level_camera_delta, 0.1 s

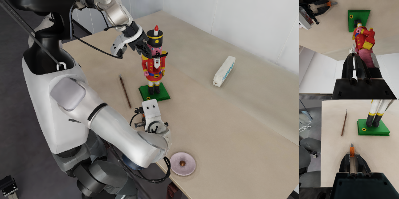R -15 614 548, -30 50 81, 94 0 35, 10. L -2 410 653, 48 86 14, -26 -1 96, 6. Camera 624, 0 69 73, 100 0 0

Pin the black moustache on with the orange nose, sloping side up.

R501483501501500500490 L501498499499500500494
